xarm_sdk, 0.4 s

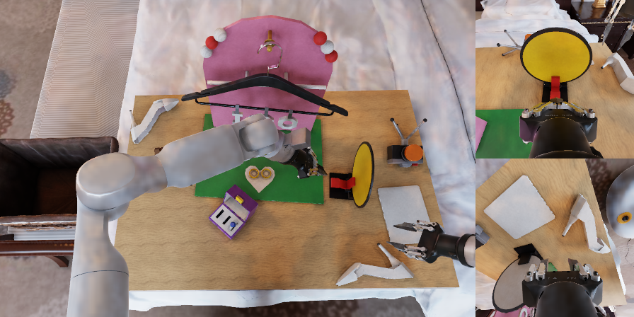R 393 -327 200, 27 52 -81, -93 36 -8, 46. L 554 -153 164, 3 -69 -73, -100 -5 0, 0. Camera 167 26 1077, 40 8 -91, 14 -99 -2
right.set_servo_cartesian([393.3, -326.8, 200.0, -174.1, 35.4, -107.7])
right.set_gripper_position(389)
left.set_servo_cartesian([553.6, -153.2, 163.8, 179.7, -43.4, -87.0])
left.set_gripper_position(0)

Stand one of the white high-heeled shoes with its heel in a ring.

right.set_servo_cartesian([351.6, -331.0, 177.2, -174.0, 34.6, -97.3])
right.set_gripper_position(393)
left.set_servo_cartesian([553.6, -153.2, 163.8, 179.8, -43.4, -87.1])
